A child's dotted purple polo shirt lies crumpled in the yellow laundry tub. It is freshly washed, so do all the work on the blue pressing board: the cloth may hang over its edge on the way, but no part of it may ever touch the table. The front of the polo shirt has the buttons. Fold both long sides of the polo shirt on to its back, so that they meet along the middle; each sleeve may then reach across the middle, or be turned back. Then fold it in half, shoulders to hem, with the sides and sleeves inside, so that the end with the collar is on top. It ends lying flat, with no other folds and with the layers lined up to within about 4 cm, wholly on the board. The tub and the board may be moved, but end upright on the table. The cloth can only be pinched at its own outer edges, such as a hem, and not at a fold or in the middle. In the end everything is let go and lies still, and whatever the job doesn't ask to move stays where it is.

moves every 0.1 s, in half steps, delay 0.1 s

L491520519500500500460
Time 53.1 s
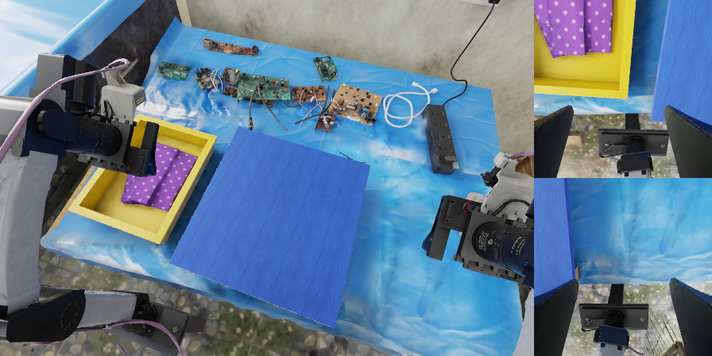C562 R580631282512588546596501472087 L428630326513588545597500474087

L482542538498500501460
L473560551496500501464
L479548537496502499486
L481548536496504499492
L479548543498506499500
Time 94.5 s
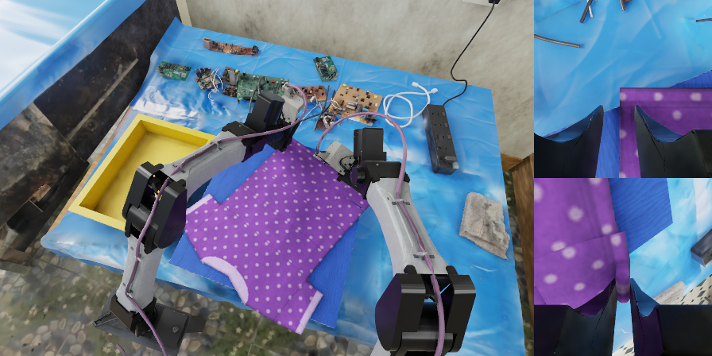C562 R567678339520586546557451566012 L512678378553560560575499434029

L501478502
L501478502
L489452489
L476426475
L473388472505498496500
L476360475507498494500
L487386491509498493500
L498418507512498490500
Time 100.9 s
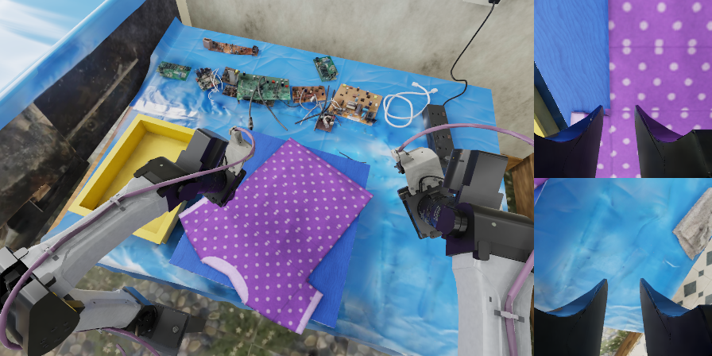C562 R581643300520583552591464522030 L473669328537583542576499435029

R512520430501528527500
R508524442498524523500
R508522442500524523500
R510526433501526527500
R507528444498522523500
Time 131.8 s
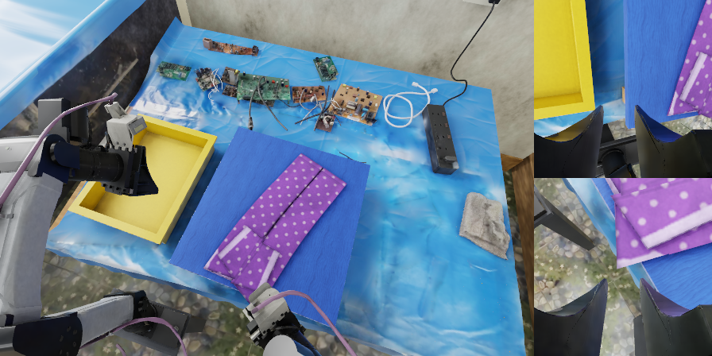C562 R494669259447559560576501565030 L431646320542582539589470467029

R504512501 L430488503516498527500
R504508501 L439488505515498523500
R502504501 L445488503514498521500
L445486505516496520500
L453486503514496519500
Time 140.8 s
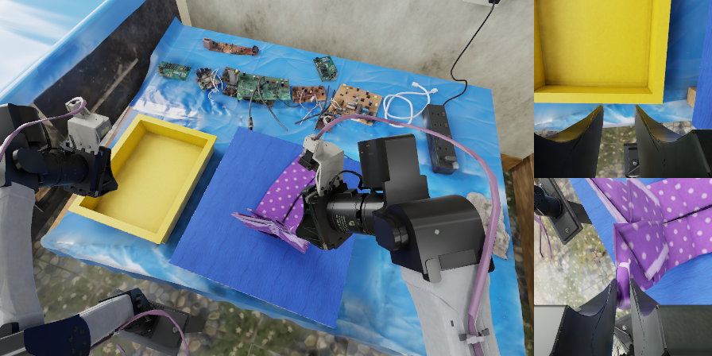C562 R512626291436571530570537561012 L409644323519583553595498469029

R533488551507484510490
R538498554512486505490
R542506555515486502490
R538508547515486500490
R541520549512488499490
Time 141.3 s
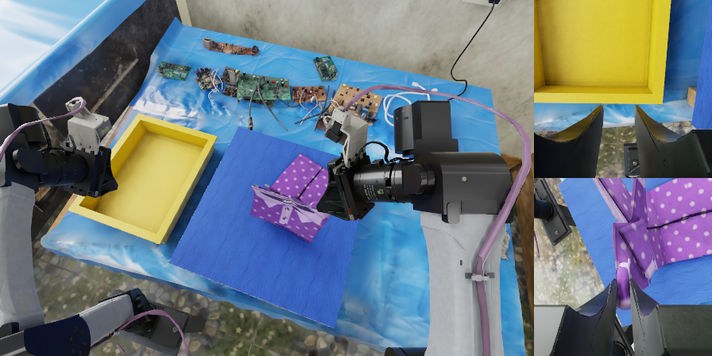C562 R522624303434569531567535566012 L409644323519583553595498469029

R543528550512488499490
R538528545510490499490
R538536545506490500490
R538542547505492503490
R537540542503492503490
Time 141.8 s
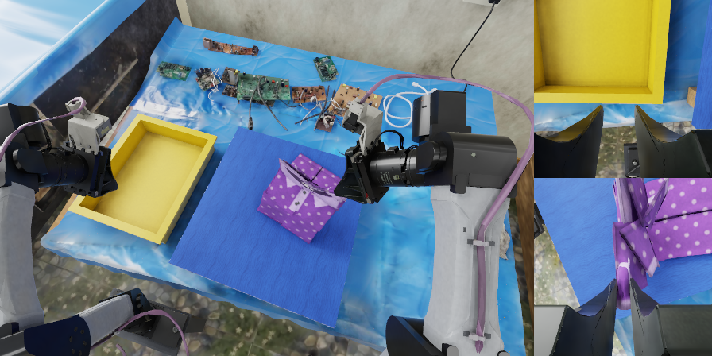C562 R531629312436569534566528570012 L409644323519583553595498469029

R537548542498494507490
R536550546496496509490
R527546538497496511490
R527552538494500514490
R526556542492500517490
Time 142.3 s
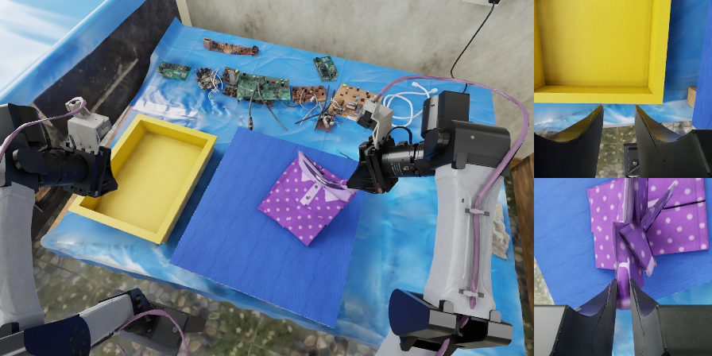C562 R541638321435569533566530569012 L409644323519583553595498469029

R520548536492500517490
R518558541488502518490
R514560542488504518490
R507546533490504517490
R506554536490504515490
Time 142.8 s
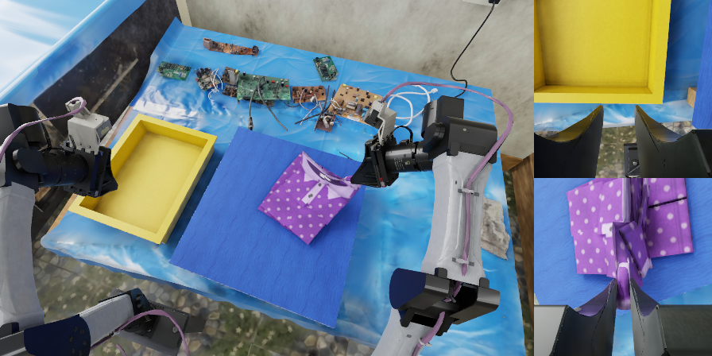C562 R546649329432567531566538565012 L409644323519583553595498469029

R501554539492506515490
R497546534492504515490
R494546524489504513490
R492544523489504513490
R492540523493502512490
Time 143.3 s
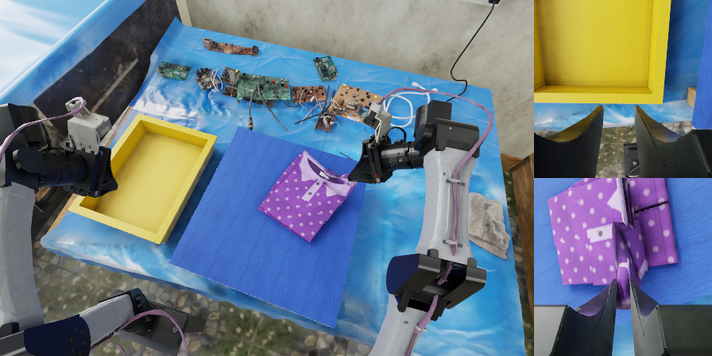C562 R548658335431566530567542562012 L409644323519583553595498469029

R490536517493502512490
R490532515493502510490
R491532511493502510490
R491536511491502511490
R491540511490500509490
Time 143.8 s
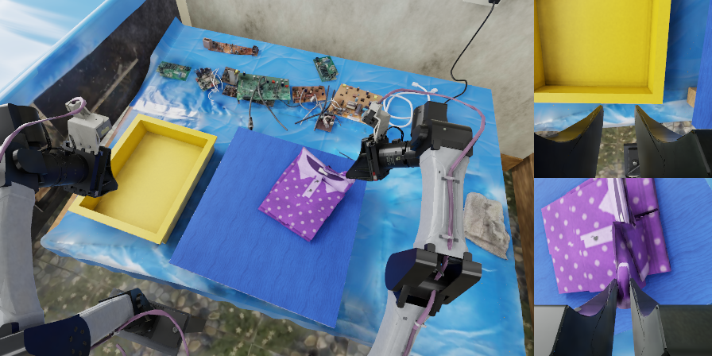C562 R548660339430564532567543560012 L409644323519583553595498469029

R492546508488500510490
R495548512488502508490
R498546509489502505490
R500544506490500503490
R500544506490500503490
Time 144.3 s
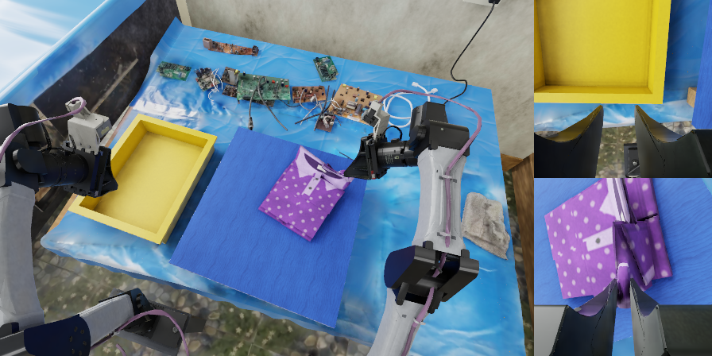C562 R547661340428561532566547559012 L409644323519583553595498469029

R499544504490498503490
R499544504490498501490
R499544502490498501490
R501542502492500500490
R502542501491500498490
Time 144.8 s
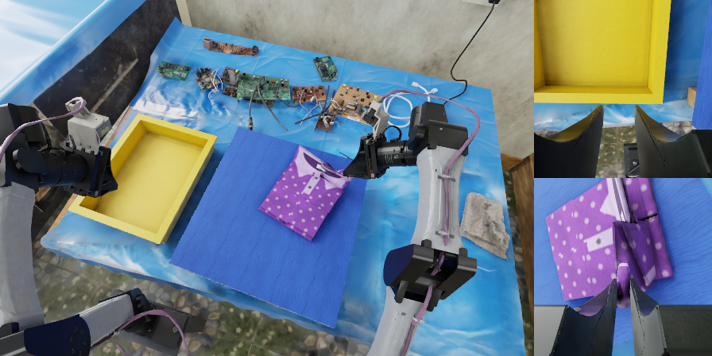C562 R546662341427560532565548559012 L409644323519583553595498469029

R501542498491500498490
R503540495491498496490
R505538495490498494490
R507536494490500493490
R508536498492500492490
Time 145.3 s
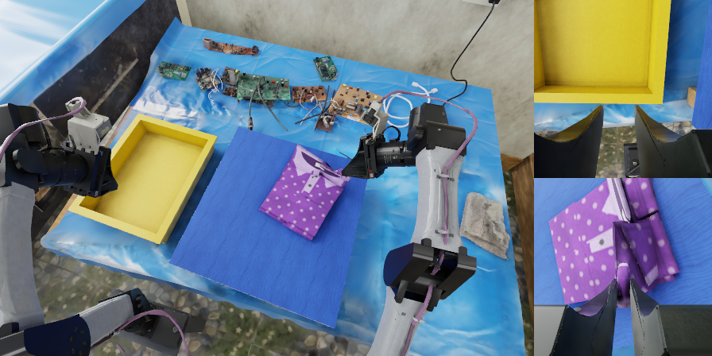C562 R546662341425559531564550559012 L409644323519583553595498469029

R506534498494500493490
R503530497493498496490
R501518498
R496496499
R495482504
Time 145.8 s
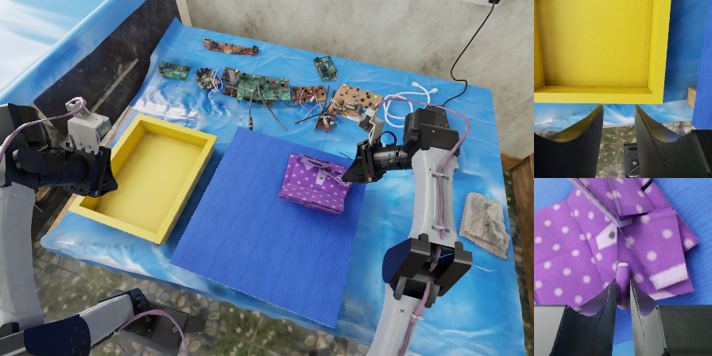C562 R547669340428563528566550556012 L409644323519583553595498469029

R494484502
R494486502
R494486502
R494488502
R494490502
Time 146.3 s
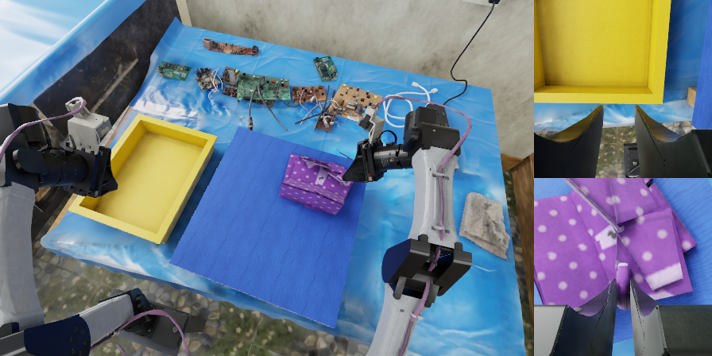C562 R547668340428564528566549557012 L409645323519583553595498469029

R494492500
R494492500
R494492500
R496494499
R498494499
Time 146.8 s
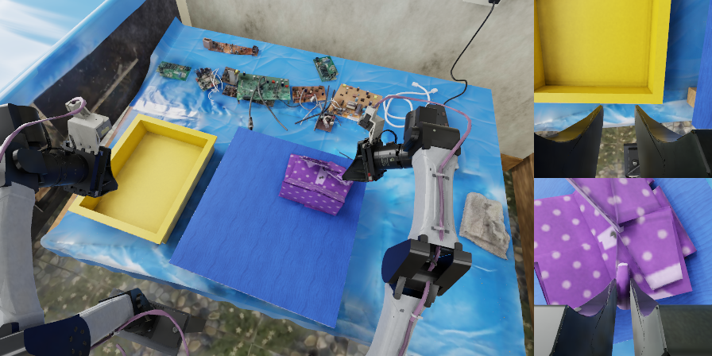C562 R547668341428563528566549557012 L409645323519583553595498469029

R498496499
R500496500
hold
hold
hold
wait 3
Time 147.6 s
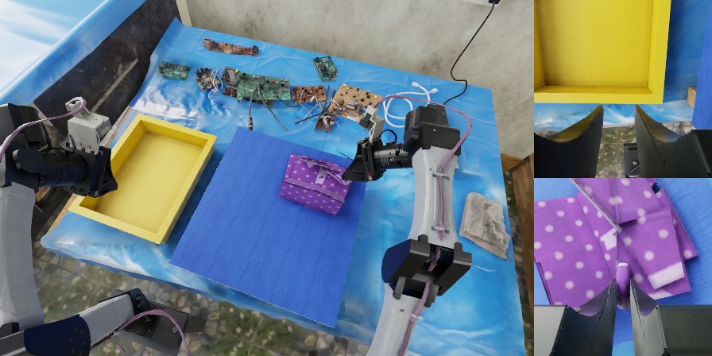C562 R547667341427562529565550557012 L409645323519583553595498469029

hold
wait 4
R495466489510496493490
R490432478520492484490
R484400465529488477490
R478372458537484471490
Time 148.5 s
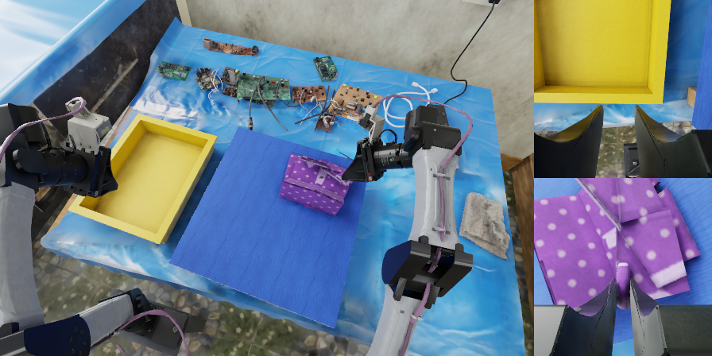C562 R546665339428563529565547559012 L409645323519583553595498469029

R475368447539482470490
R474380443535482469490
R473394439531484470490
R473404439529484471490
R470408436526486476490
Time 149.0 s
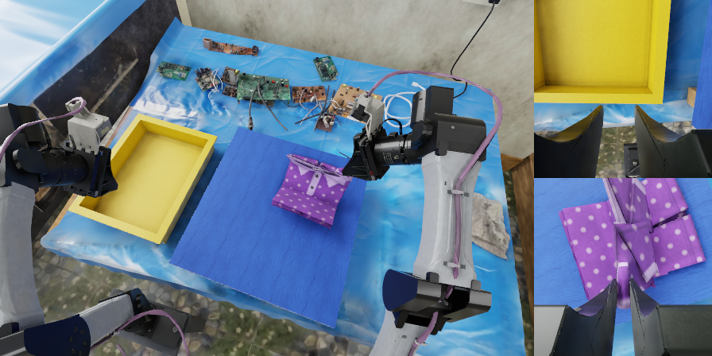C562 R540642331435567535564524573012 L409645323519583553595498469029

R466410431523490479490
R462424430513496488490
R456438425503500495490
R469462442
R465474441488508503490
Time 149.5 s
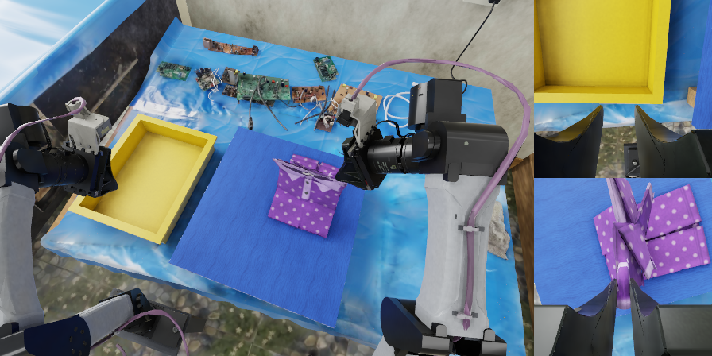C562 R531628319437569537560511579012 L409645323519583553595498469029

R459478435481512507490
R462478440484512509490
R457476435482512511490
R451480431480514512490
R455484444484512511490
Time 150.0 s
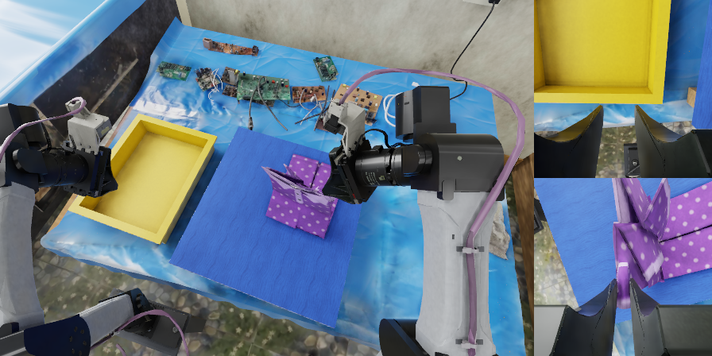C562 R523625309435569532562523575012 L409645323519583553595498469029

R451494443486514510490
R446504442486518508490
R448510440485516506490
R448514440488518503490
R449522444494520500490
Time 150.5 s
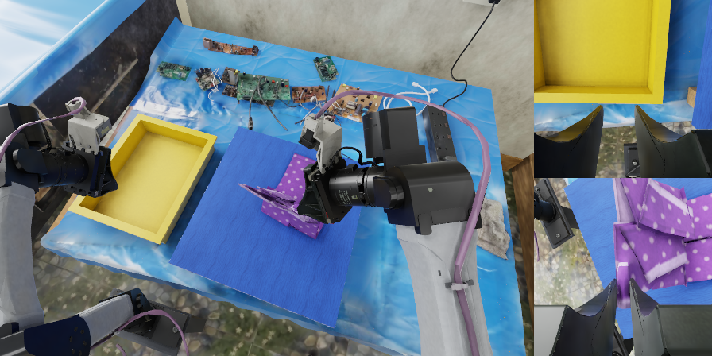C562 R510626300433568530564533569012 L409645323519583553595498469029

R451528443495522497490
R453532443498524494490
R454536447502526491490
R460538453504526491490
R462542461505528488490
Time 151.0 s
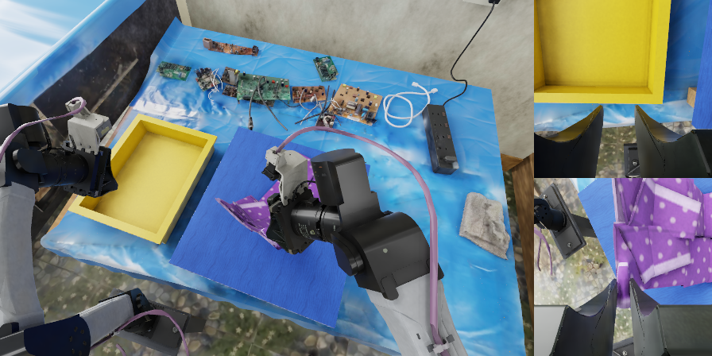C562 R496632290435568534568532566012 L409645323519583553595498469029

R465546464509530487490
R470544469509528489490
R474544474511530489490
R471544479513530488490
R476542482513528488490
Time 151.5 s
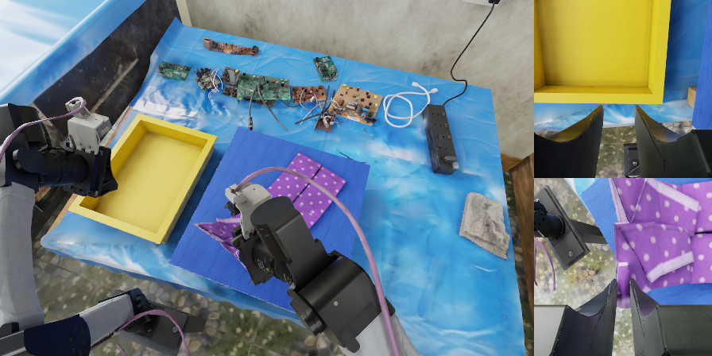C562 R483641282442569542574525562012 L409645323519583553595498469029

R476544482513530488490
R472544483516530489490
R480538489514528492490
R481544493515528487490
R480550495515526486490
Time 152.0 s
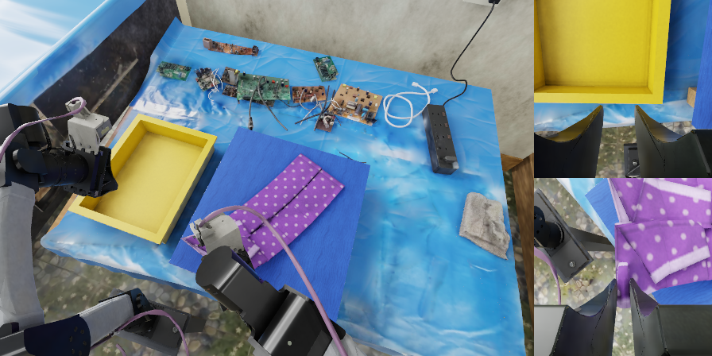C562 R473648275449569552580516557012 L409645323519583553595498469029

R487546497513522488490
R494542500513520488490
R494536500514520490490
R489536497514518490490
R501530502510516491490
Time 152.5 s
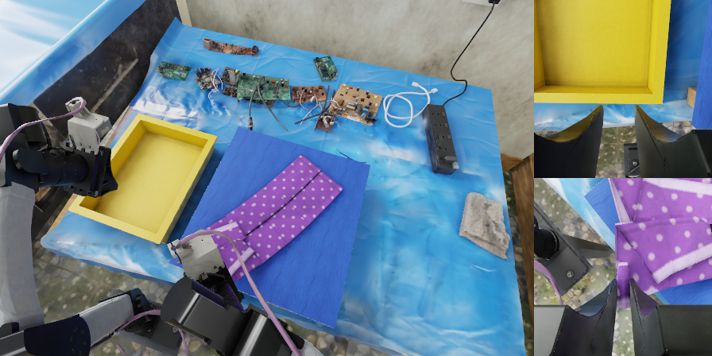C562 R466656271457568559585507553012 L409645323519583553595498469029

R504526505510514491490
R504522505510514493490
R500522500510512493490
R501520502509510495490
R501518504509510495490
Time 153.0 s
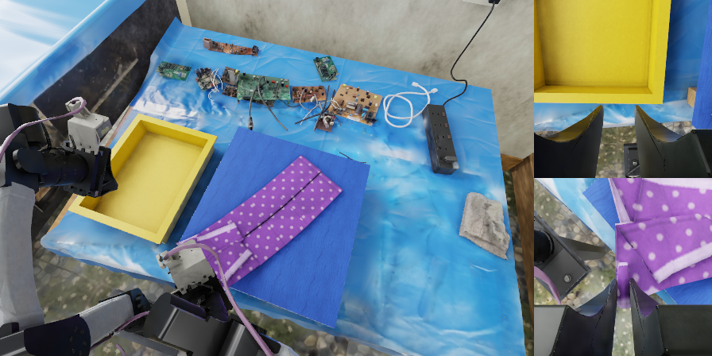C562 R463659270461568562586503551012 L409645323519583553595498469029

R503518503509510495490
R502520499509510493490
R505516503509510495490
R508510506508510498490
R511506509508508498490
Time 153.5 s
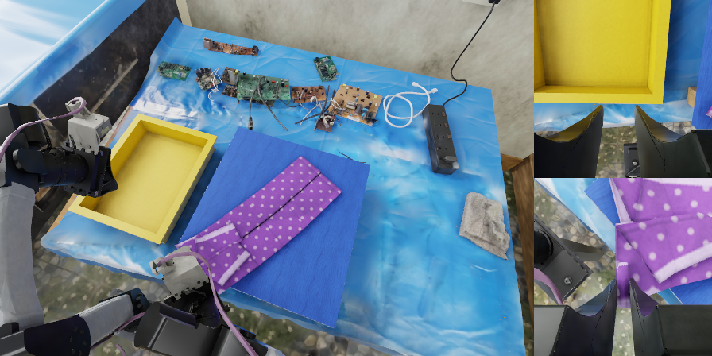C562 R462661269464568564587500549012 L409645323519583553595498469029

R510506507508508498490
R510506507508506498490
R510506507506506498490
R512508505505506496490
R509504502
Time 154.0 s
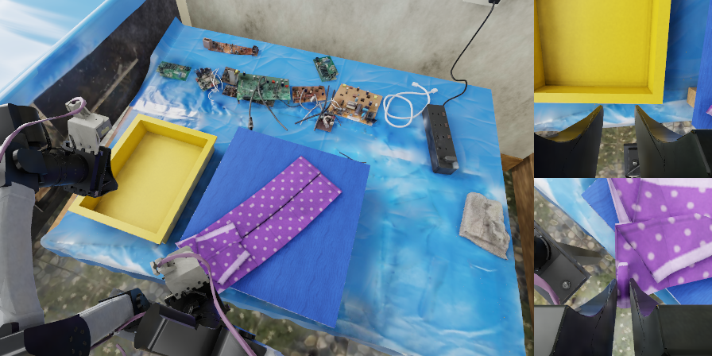C562 R462662270465567566588499548012 L409645323519583553595498469029

R504500501
hold
hold
hold
hold
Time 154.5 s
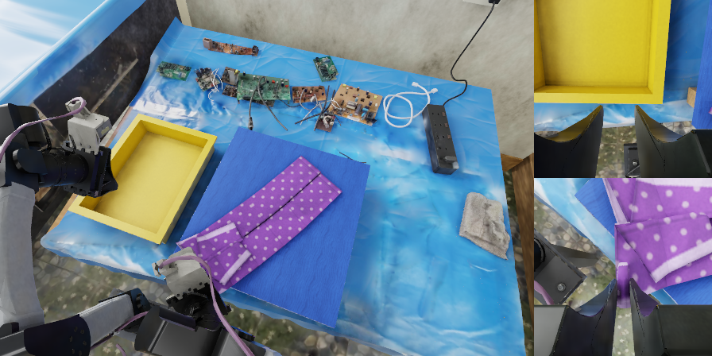C562 R463662270467566568589497546012 L409645323519583553595498469029

hold
R522470511493494506490
R544442523488490510490
R561416531485484513490
R559394533485482519490
R547384533486476523490
R544384531484474525490
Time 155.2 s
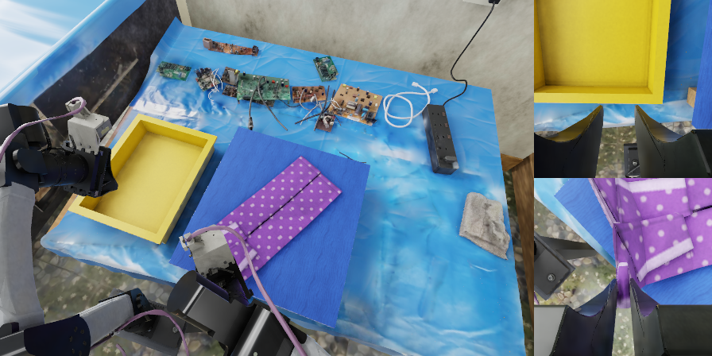C562 R474654276464571560588505547012 L409645323519583553595498469029

R545388535485476527490
R545390535485476529490
R547394541484478533490
R548402545484478533490
R544428546482478532490
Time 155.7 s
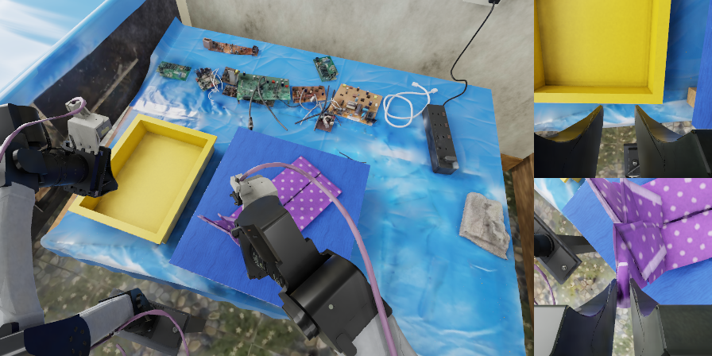C562 R489636287453572551586523546012 L409645323519583553595498469029

R540448541483476530490
R532456533487478529490
R534458534490480530490
R541460536490480532490
R541466536492482529490
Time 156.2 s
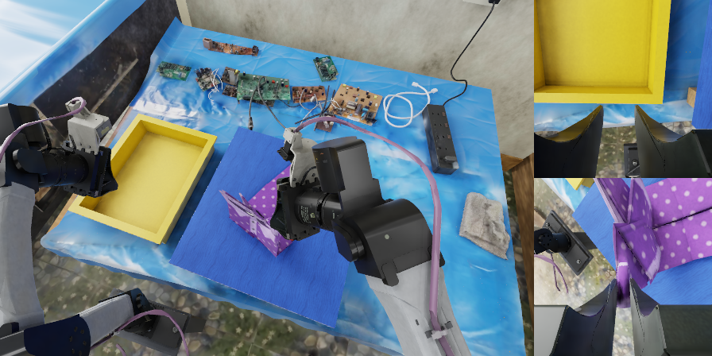C562 R501629297442571540580542543012 L409645323519583553595498469029

R542476538492484529490
R544480539492484531490
R541482536495486528490
R544490538496488530490
R546496537497490532490
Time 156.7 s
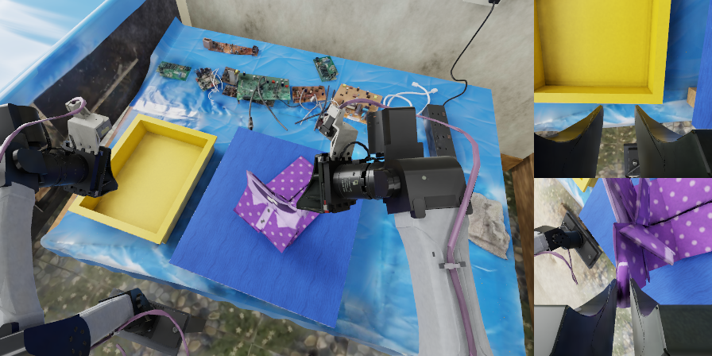C562 R513630306432567530573558537012 L409645323519583553595498469029

R543496536498490530490
R544506538496492530490
R544510539497494532490
R541508534498496532490
R541516536497498532490
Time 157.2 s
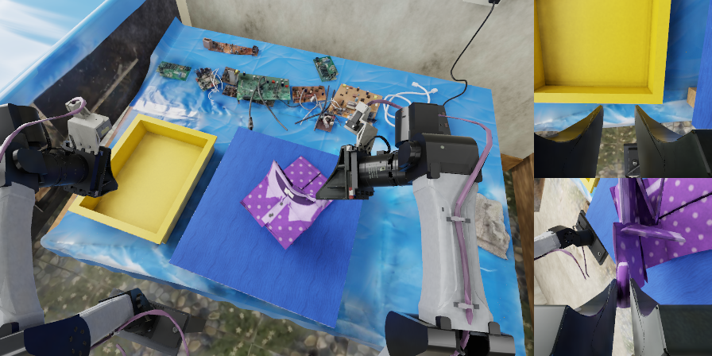C562 R524636313423560524564571528012 L409645323519583553595498469029

R544520538497500534490
R537514535498502532490
R539522537497504532490
R540524539495506533490
R530514533500506529490
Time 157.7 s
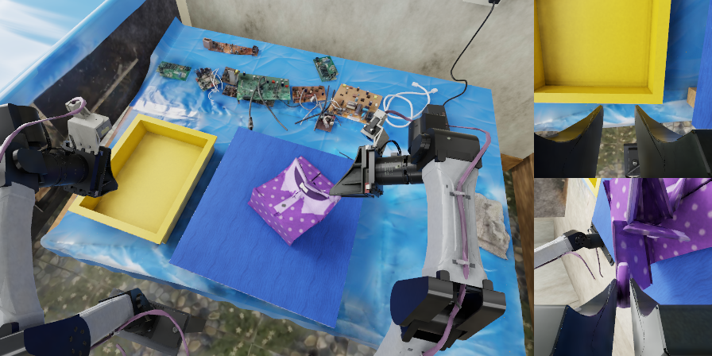C562 R533645318416551521554582517012 L409645323519583553595498469029

R532524539498508530490
R532528541496510530490
R525524537499508527490
R526530540499508525490
R520526542502506522490
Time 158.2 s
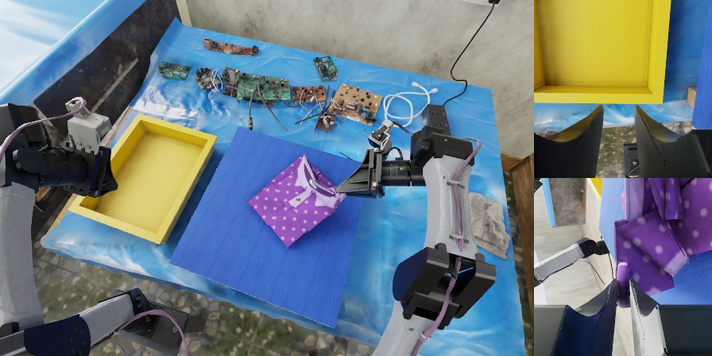C562 R538655324412543522545589506012 L409645323519583553595498469029

R518520541503504520490
R517520537506504515490
R514514534511504511490
R513508530511504509490
R511504526509502510490
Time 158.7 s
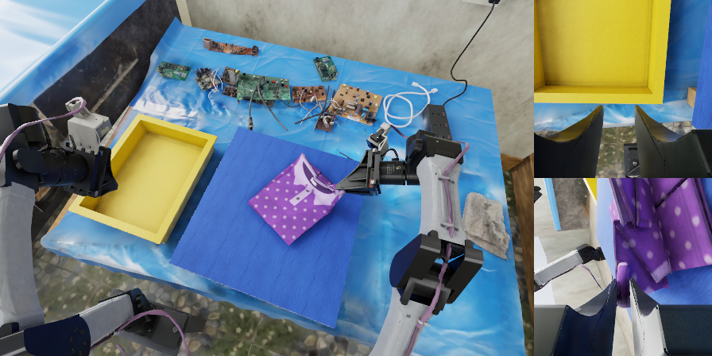C562 R540663330411539522541591505012 L409645323519583553595498469029

R509506524507502509490
R508506521508502508490
R507506519508502506490
R509508518508502506490
R509512516505502505490
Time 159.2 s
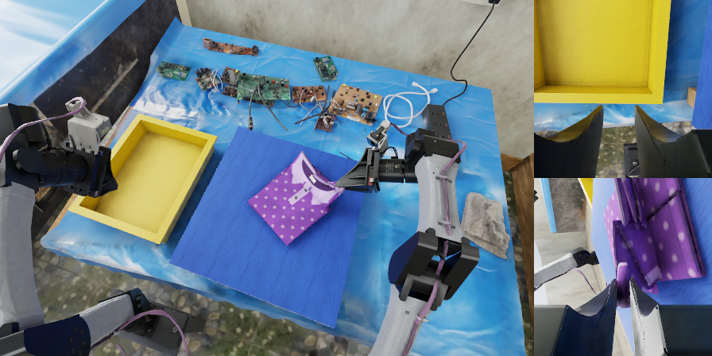C562 R541665333411539524542590508012 L409645323519583553595498469029

R509514516504502505490
R508512514502502506490
R510510512502502506490
R509506510504502505490
R509502510504502505490
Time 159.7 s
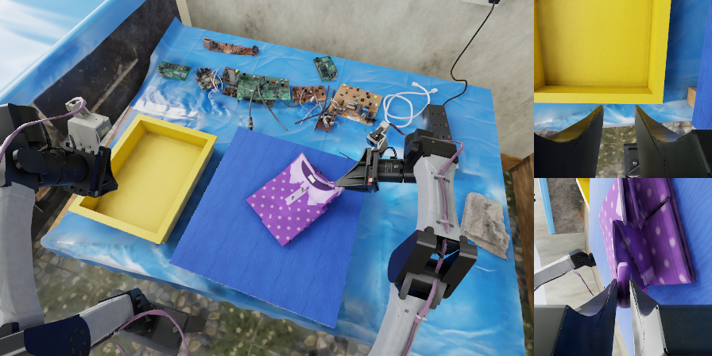C562 R542667334411539525542590509012 L409645323519583553595498469029

R508500508504502505490
R508500506504502505490
R506498507504502505490
R504496505
R501496504
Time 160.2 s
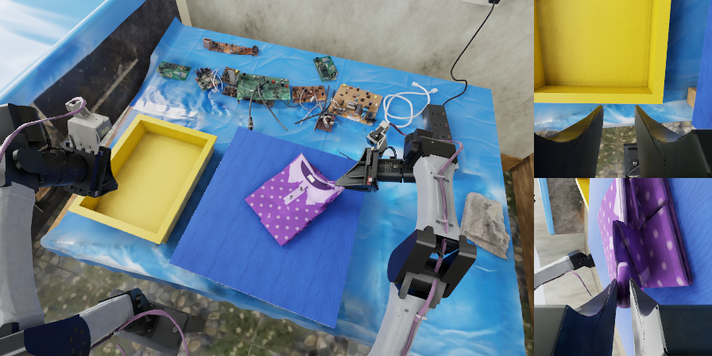C562 R542667335411538525542590509012 L409645323519583553595498469029

R503496503
R502496501
hold
hold
hold
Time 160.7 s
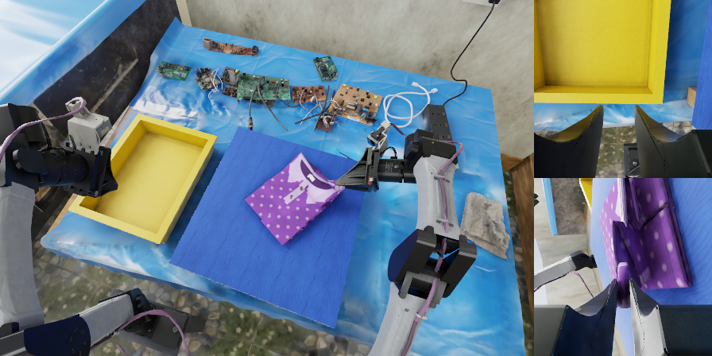C562 R542667335411537526540591510012 L409645323519583553595498469029

hold
R500498500500500500520
R500498500500500500520
R500498500500500500516
hold
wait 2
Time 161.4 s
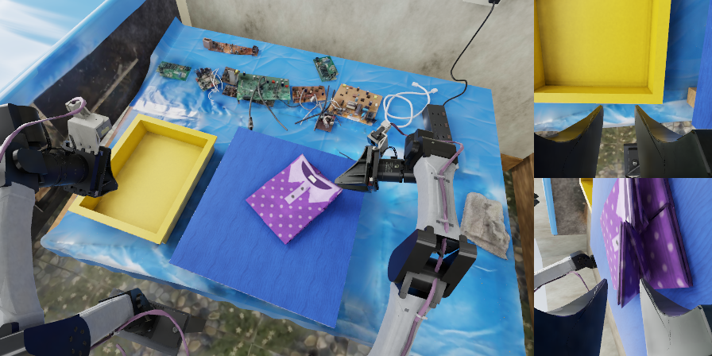C562 R542667335411537526540591510030 L409645323519583553595498469029

hold
hold
R519480495500502500500
R536458488502506499500
R550440484507510494500
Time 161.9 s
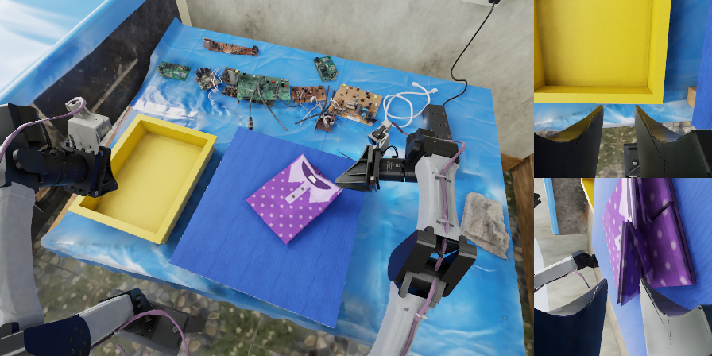C562 R543665335411537526540591509030 L409645323519583553595498469029

R550430478510512491500
R544430458507512481500
R540422441506510471500
R538426421504508463500
R538446413503508458500
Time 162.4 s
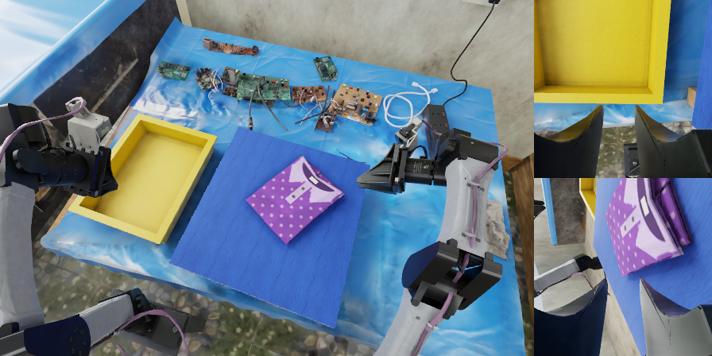C562 R554655330416542534547588507030 L409645323519583553595498469029

R529474427499506465500
R532486429496508464500
R537490425495510462500
R532490431497510468500
R535482426500512465500
